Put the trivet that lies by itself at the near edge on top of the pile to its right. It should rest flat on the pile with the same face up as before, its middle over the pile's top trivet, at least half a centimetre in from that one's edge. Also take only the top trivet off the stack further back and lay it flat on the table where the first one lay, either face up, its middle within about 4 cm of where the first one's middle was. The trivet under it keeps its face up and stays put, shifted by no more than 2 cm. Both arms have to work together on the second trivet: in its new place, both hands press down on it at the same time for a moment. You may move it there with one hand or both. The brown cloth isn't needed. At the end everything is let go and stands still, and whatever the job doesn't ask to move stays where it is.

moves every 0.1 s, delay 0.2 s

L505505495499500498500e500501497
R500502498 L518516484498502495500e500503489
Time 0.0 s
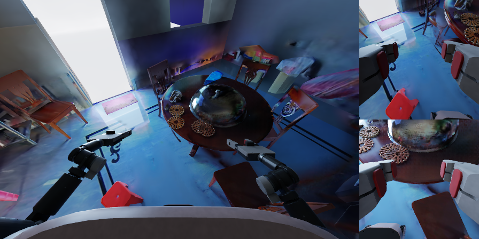C549 R605688364501567575600500499104e609625226 L396687381498567574600499504105e396623244 E500548

R500502498 L536532466496503489500e501505476
L550543448493502483500e502505465
L561548430491501479500e503504456
L567545418490499476500e504501448
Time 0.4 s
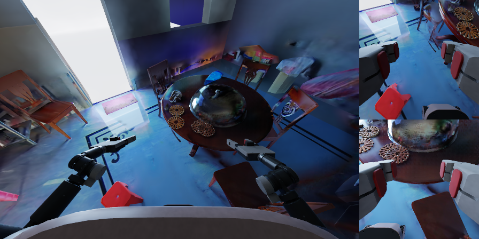C549 R605688364501567575600500499106e609625226 L408697370509571570599486502104e397624236 E500548

L567538411489497474500e504496445
L564527407488494472500e504490442
L554515410487491474500e504485443
L547505416488488475500e504480444
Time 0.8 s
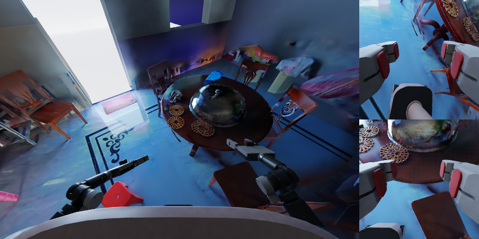C549 R605688364501567575600500499106e609625226 L436715334534572560586450511105e399623214 E500548

L536498425489486478500e504476449
L525494436489487481500e503475457
L517492450491488485500e502478467
L509493467494490490500e502482476
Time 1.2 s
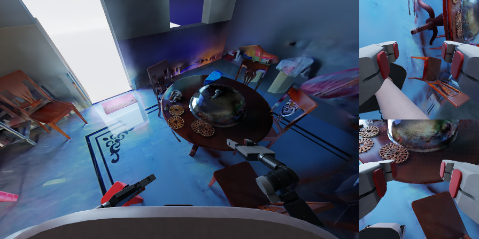C549 R604688364501567575600500499106e609625226 L455717300549567555559428536106e401615192 E500548

L505496480496495495500e501489486
L501497494e500496495
L500498501
L500498503
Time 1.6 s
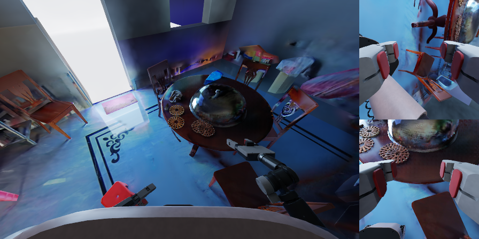C549 R604688364501567575600500499106e609625226 L458715287550566556544425549106e401608182 E500548

L501498503
L501499503
L500499503
L500499502
L500498502
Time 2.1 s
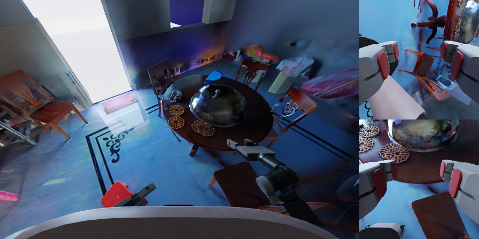C549 R604688364501567575600500499106e609625226 L458715287550566556544425549106e402608182 E500548

L500498503
L500498503
L500498503
L501499503
L501499503
L500498502
R499501500e501500500 L500498502
R498504497499500502500e504500498 L500499503
R498509492498499504500e508499495 L500499503
R497512488498499506500e513498492 L500499503
R496514484497500507500e517496489 L501498503
R495516480497500508500e520495488 L501498503
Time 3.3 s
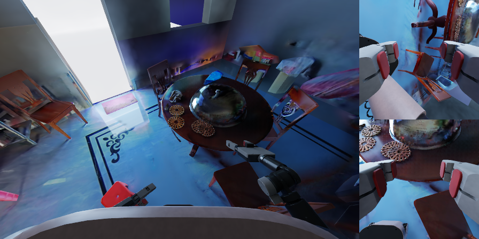C549 R603691361497568573600505499106e612624225 L458715287550566556544425549106e402608182 E500548

R494516477496499510500e523493486 L500499503
R494516473495499512500e526491486 L500498503
R494513473495500513500e527489486 L500498502
R494511471495501513500e529487486 L500499503
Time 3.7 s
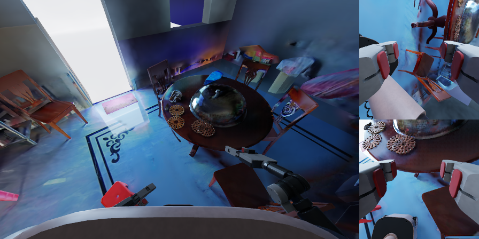C549 R600697352487571569598519499106e620622220 L458715287550566556544425549106e402608182 E500548

R493507472495502513500e529485487 L500499503
R492505470494502514500e530482489 L500498503
R492502471493502515500e530480491 L501498503
R492499471493503515500e529479492 L501499502
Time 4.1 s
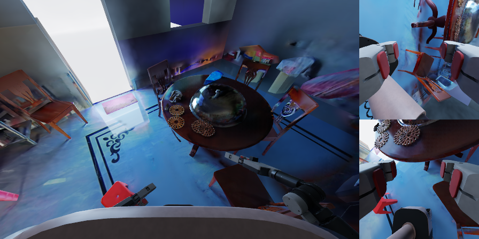C549 R597701340473572564592539495106e632616214 L458715287550566556544425549106e402608182 E500548

R491495473493504515500e528477493 L500499502
R491493475492504515500e527477497 L500498503
R492491478492504514500e525477499 L501498503
R492491480493505512500e523477500 L500499503
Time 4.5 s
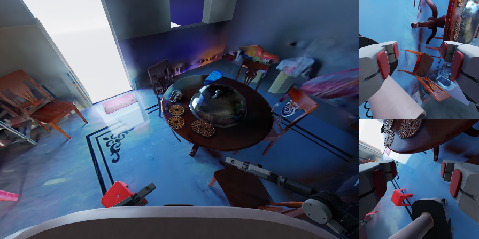C549 R592699328459570558580559485106e645607211 L458714287550566556544425549106e402608182 E500549

R492490481493505512500e521477501 L500499503
R492491482492505512500e519479504 L500498503
R493490486492506511500e517480506 L500498503
R493492487493505509500e514482506 L501499503
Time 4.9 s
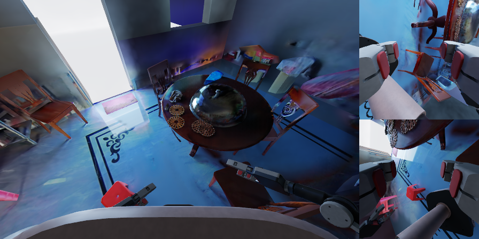C549 R589694320450567554565571472106e654597211 L458714287550566556544425549106e402608182 E500549

R493493489494504508500e512484506 L501499503
R494494491494504507500e510487506 L500498503
R496495493495503505500e507490505 L500498503
R497497495497502504500e505493504 L501498503
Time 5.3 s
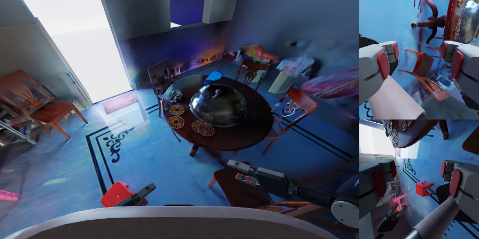C549 R586690315445565551552575459106e660590213 L458715287550566556544425549106e402608182 E500549

R498499498e503496503 L500499503
R499499499e501499501 L500499502
L500498503
L501498503
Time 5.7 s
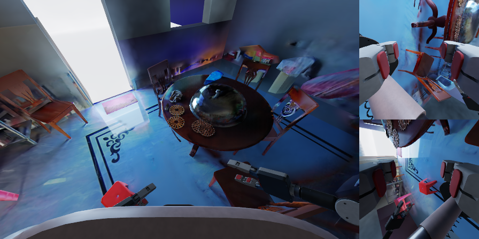C549 R584688314443565551547576456106e662587215 L458715287550566556544425549106e402608182 E500549

L501499503
L500499503
L500499503
L500498502
L500498502
L501499503
L501499503
L500498503
L500498503
L501499503
L501499503
L500498503 B505501499
L500498503 B509503497
L500499503 B514504495
L501499502 B518505494
L501499503 B519505494
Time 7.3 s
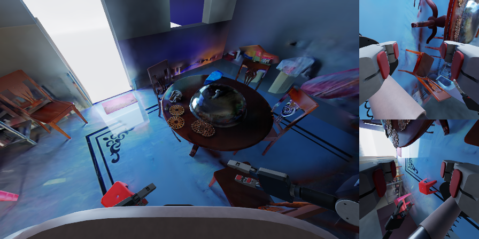C549 R585689314443565551547576455106e662587215 L458715287550566556544425549106e401608183 E500549

L500499503 B519506493
L500498502 B519506493
L500498503 B519506493
L500499503 B519506493
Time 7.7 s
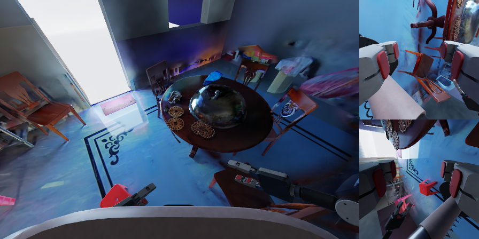C549 R582691309443565551546576455106e658589210 L455716283551566555544425549106e398610179 E500549

L500499503 B519506493
L501498503 B519506493
L501498503 B519506493
L500499503 B519506493
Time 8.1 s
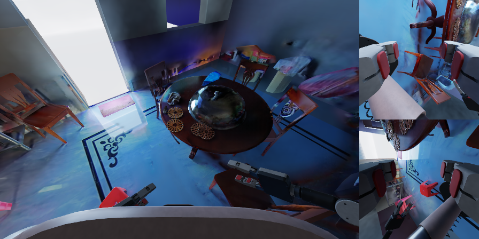C549 R581691313444565552546576455106e657589213 L455717288551566555544425549106e396610185 E500549

L500499503 B519506493
L500498503 B518506493
L501498503 B518506493
L501499502 B518506493
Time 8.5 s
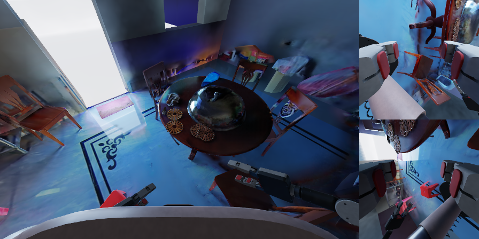C548 R583688315443565551547576455106e660586216 L456714288550566556544425549106e400607184 E500549

L500499502 B519506493
L500498503 B519506493
L500498503 B519506493
L500499503 B519506493
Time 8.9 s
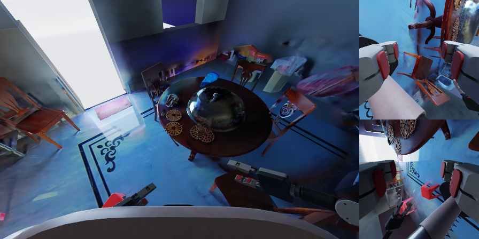C548 R582687316443565551547576455106e658586217 L456713290551566555544425549106e398606186 E500549

L501499503 B519506493
L501498503 B519506493
L500498503 B519506493
L500499503 B519506493
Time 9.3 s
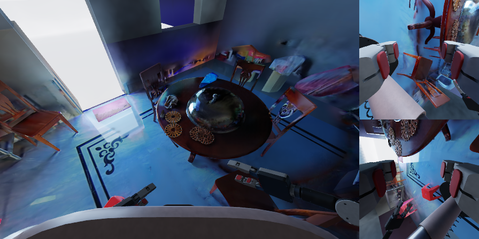C549 R586691313443565551547576455106e662590213 L459717287551566555544425549106e402611183 E500549

L500499503 B519506493
L500498503 B519506493
L501498503 B519506493
L501499502 B519506493
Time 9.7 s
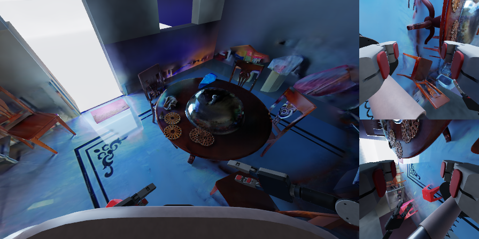C549 R582689315443565551546576455106e659588216 L456715289551566555544425549106e398608185 E500549

L500499502 B518506493
L500499503 B518506493
L501498503 B518506493
L500498503 B519506493
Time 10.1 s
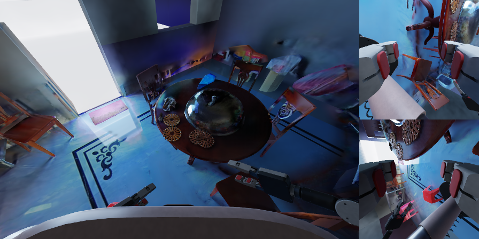C548 R581689316443565551547576455106e658587217 L455715290551566556544425549106e398608186 E500549

L500499503 B519506493
L501499503 B519506493
L501498503 B519506493
L500498503 B519506493
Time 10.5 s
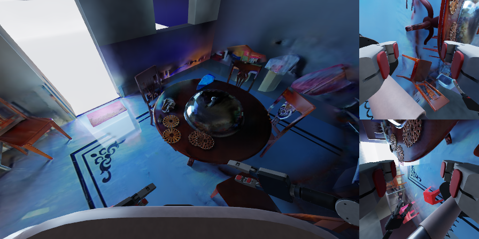C549 R578687315443565551547576455106e654586216 L451713289551566556544425549106e394606184 E500549

L500499503 B519506493
L500499502 B519506493
L501499502 B519506493
L501498503 B518506493
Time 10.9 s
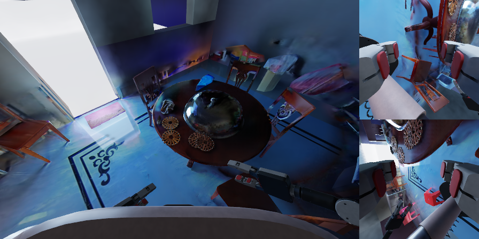C548 R582689314443565551547576455106e658587215 L455715288551566555544425549106e398608184 E500549

L500498503 B518506493
L500499503 B518506493
L500499503 B519506493
L501498503 B519506493
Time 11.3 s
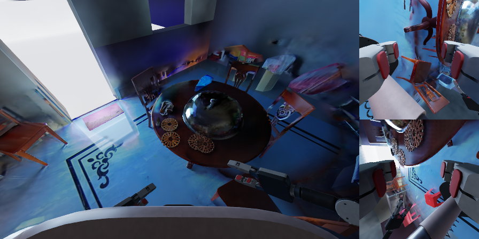C548 R582689315443565551547576455106e659587216 L455715288551566556544425549106e398608184 E500549

L501498503 B519506493
L500499503 B519506493
L500499503 B519506493
L500498503 B519506493
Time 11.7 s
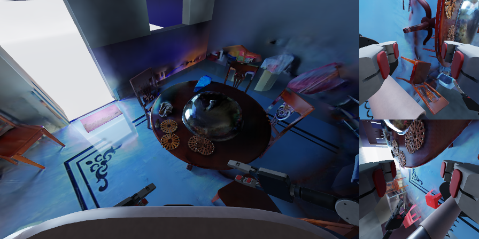C548 R580689315444565552546576455106e656587215 L454715290551566555545425549106e395608187 E500549

L500498503 B519506493
L501499503 B519506493
L501499503 B518506493
L500498503 B518506493
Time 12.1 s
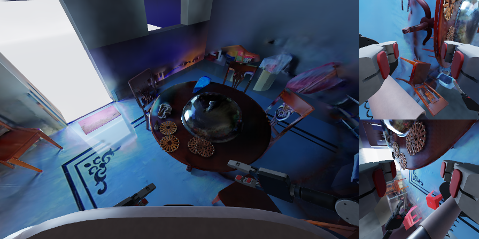C548 R583689315443565551546576455106e659587216 L457715290551566555544425549106e399608186 E500549

L500498503 B518506493
L500499503 B519506493
L500499502 B519506493
L501498502 B519506493
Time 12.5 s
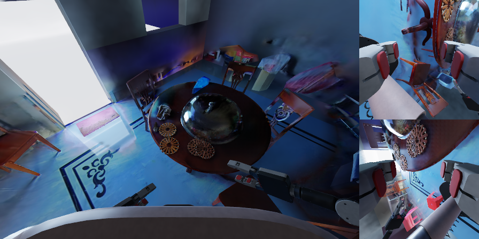C547 R579686317444565551546576455106e655585217 L453712291551566555544425549106e395605188 E500549

L501498503 B519507493
L500499503 B519507493
L500499503 B519507493
L500498503 B519506493
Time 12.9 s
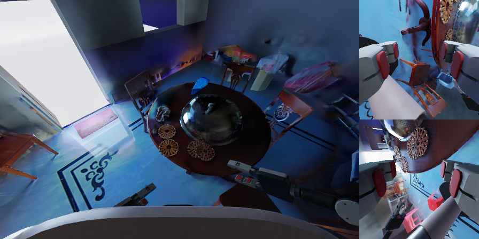C549 R580688313443565551547576455106e657586213 L454714286551566555544425549106e397607182 E500549

L500498503 B518506493
L501499503 B518506493
L501499503 B518506493
L500498503 B519506493
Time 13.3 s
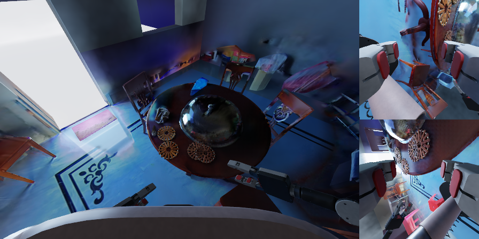C548 R579688315444565551546576455106e655587215 L453714290551566555544425549106e394607186 E500549

L500498503 B519506493
L501499503 B519506493
L501499502 B519506493
L500499502 B518506493
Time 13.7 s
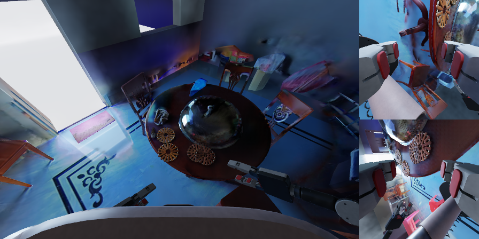C549 R581692311444565551546576455106e657591211 L455718286551566555544425549106e396611182 E500549

L500498503 B518506493
L500498503 B518506493
L500499503 B519506493
L501499503 B519506493
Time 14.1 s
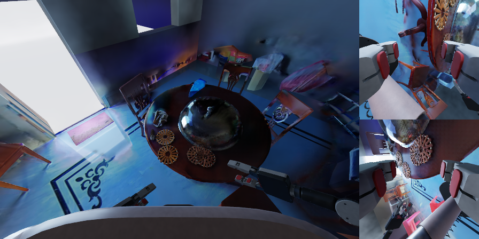C549 R585690314443565551547576455106e661589215 L458716288551566555544425549106e401610184 E500549

L501498503 B519506493
L500498503 B519507493
L500499503 B519507493
L501499503 B519507493
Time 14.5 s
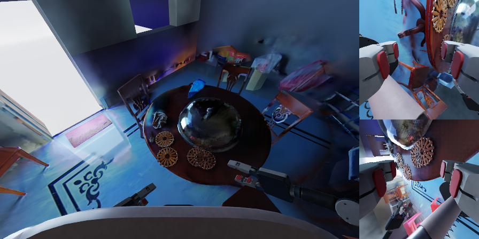C548 R581689315443565551547576456106e659587216 L455715288550566556544425549106e398608183 E500549

L501498502 B519506493
L500498503 B518506493
L500499503 B518506493
L500499503 B518506493
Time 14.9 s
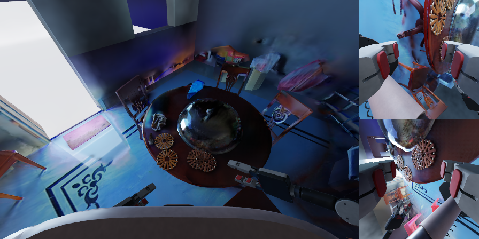C549 R581693310443565551547576455106e658592211 L455719284551566556544425549106e398612179 E500549

L500498503 B518506493
L501498503 B519506493
L501499503 B519506493
L500499502 B519506493
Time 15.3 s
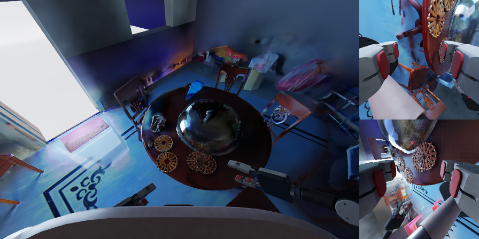C549 R581684313443565551547576455106e658583214 L455710287551566555544425549106e397603182 E500549

L500498502 B519506493
L501498503 B519506493
L501499503 B518506493
L500499503 B518506493
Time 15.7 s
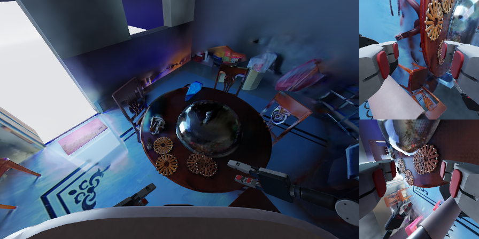C548 R582688318443565550547576456106e660586219 L456714290550566556543425550106e400607185 E500549

L500498503 B518506493
L500498503 B519506493
L501499503 B519507493
L501499503 B519507493
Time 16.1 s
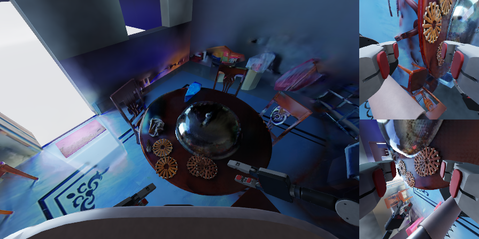C548 R582683313444565551546576455106e658581213 L455709287551566555545425549106e397602184 E500549

L500499503 B519506493
L500499502 B518506493
L500498502 B518506493
L501498503 B518506493
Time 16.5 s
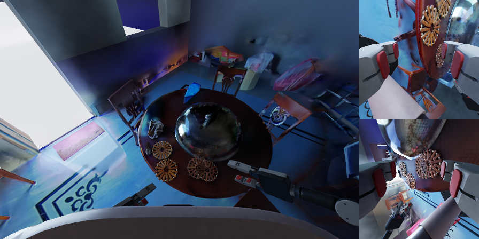C549 R580691314443565551546576455106e657590215 L454717289551566555544425549106e396610185 E500549

L501499503 B519506493
L500499503 B519506493
L500498503 B519506493
L500498503 B519505493
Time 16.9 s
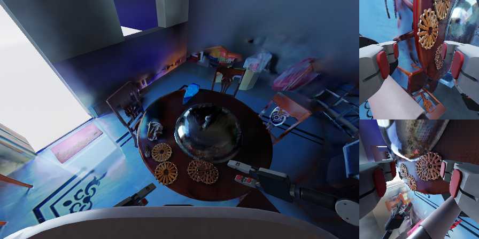C548 R579687314444565552546576455106e654586214 L452713290551566555545425549106e394606186 E500549

L501499503 B519505493
L501499503 B519505493
L500498503 B519505493
L500498503 B519505493
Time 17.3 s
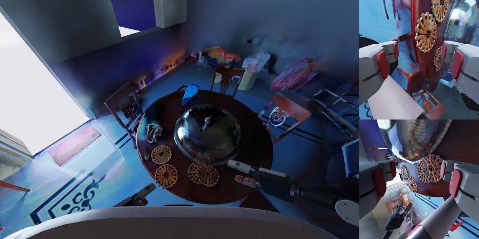C549 R584692316443565551547576456106e661590217 L458718289550566556544425549106e401611184 E500549

L500499503 B519505493
L500499503 B519505493
L500499502 B519505493
L501498503 B514503495
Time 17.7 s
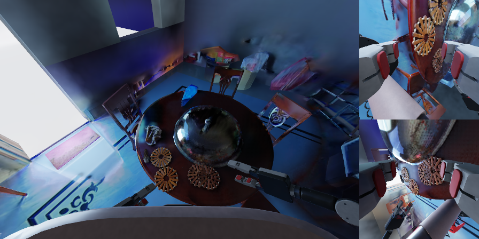C549 R579689315443565551546576455106e655588215 L452715289551566555544425549106e394609185 E500549

L501498503 B509502497
L500498503
L500499503
L500499503
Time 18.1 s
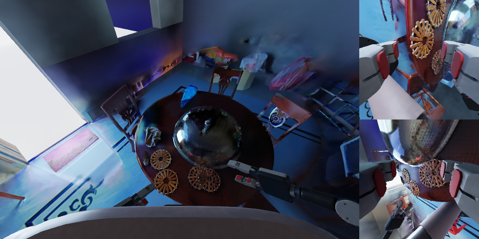C549 R583690314444565551546576455106e659588214 L456716288551566555545425549106e398609185 E500549

L501499502
L505500507501501500492
L508501511501502500492
L509501513
L509502513501501501481
L510502513501502501481
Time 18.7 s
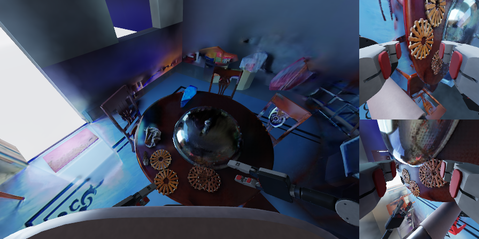C549 R583690314444565551546576455106e659588214 L458717290552566555545425548095e399611186 E500549

L510502513501502500510
L510502513
L510502513
L509501513501502501500
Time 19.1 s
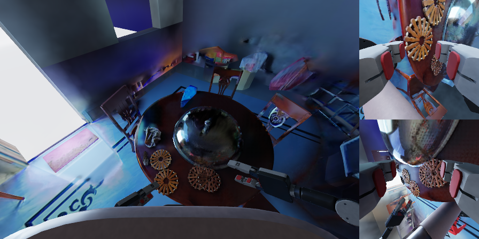C549 R583690314444565551546576455106e659588214 L462718294552566554546425547078e403614190 E500548

L509501513501502501481
L509501513501502500483
L510502513
L510502513
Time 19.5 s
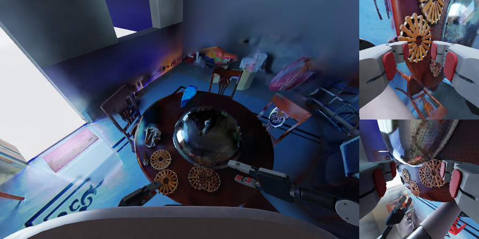C549 R583690314444565551546576455106e659588214 L467720298553566553547425547058e407616194 E500548

L510502513501502501500
L509502513
L509502514501501501481
L509502513500502501481
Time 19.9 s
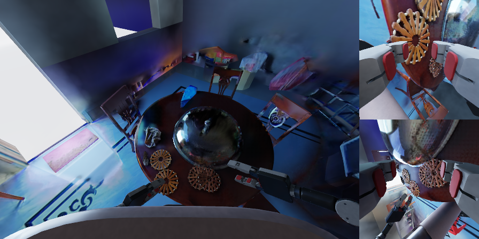C549 R583690314444565551546576455106e659588214 L471721302554566552548425546060e410618199 E500548

L509501513
L509501514
L510502513
L509502513501502500500e497506514
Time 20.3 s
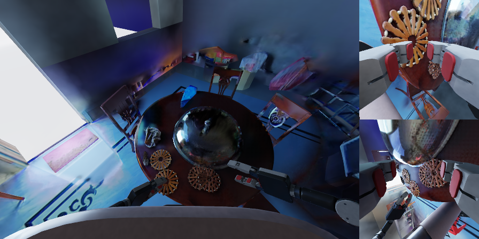C549 R583690314444565551546576455106e659588214 L475723306554567550549426545039e414620203 E500548

L508502513501502500492e495507514
L507503513501502501491
L508504513
L508503514
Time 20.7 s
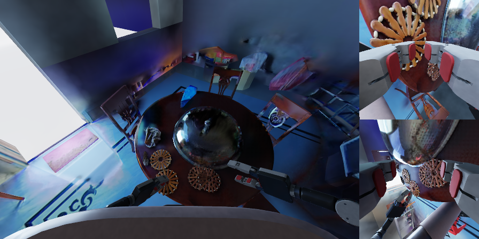C549 R583690314444565551546576455106e659588214 L479725310555567550550426545029e415622208 E500548

L507502512
L504506510
L502510509e490506514
L501506507e490505510
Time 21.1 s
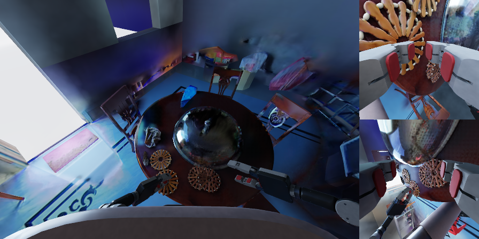C549 R583690314444565551546576455106e659588214 L483727314555567549550426545031e417623213 E500548

L498506501
L495509499
L492506496
L491502493
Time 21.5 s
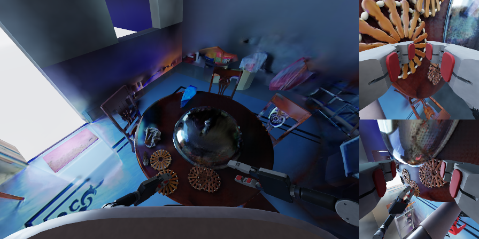C549 R583690314444565551546576455106e659588214 L483731314555567549550426545029e414624216 E500548

L494501495
L494500495
L493499494
L494500494
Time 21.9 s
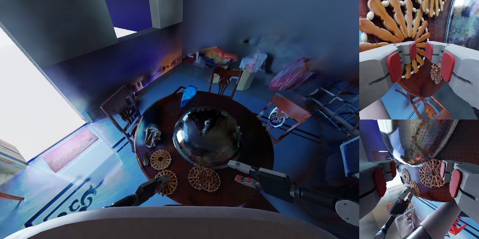C549 R583690314444565551546576455106e659588214 L481732312555567550550426544029e411624215 E500548

L495500496
L495498496
L495497496
L496497497
